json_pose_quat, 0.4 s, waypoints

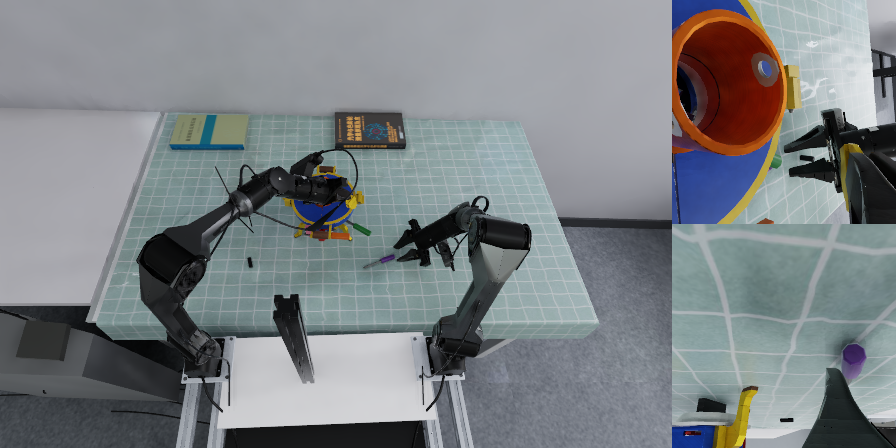R 277 -216 38, -10 65 -76, -99 -15 0, 36. L 342 -45 232, 29 -73 -61, -14 -67 73, 3. Camera -194 -8 968, 52 -2 -85, -1 -100 2
{"right": {"position": [0.277, -0.216, 0.038], "rotation": [0.227, -0.709, 0.612, 0.265], "gripper": 0.036}, "left": {"position": [0.342, -0.045, 0.232], "rotation": [0.408, 0.898, -0.003, 0.162], "gripper": 0.003}}

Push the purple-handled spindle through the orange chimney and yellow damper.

{"right": {"position": [0.278, -0.199, 0.019], "rotation": [0.232, -0.707, 0.614, 0.263], "gripper": 0.035}, "left": {"rotation": [0.409, 0.898, -0.003, 0.162], "gripper": 0.000}}
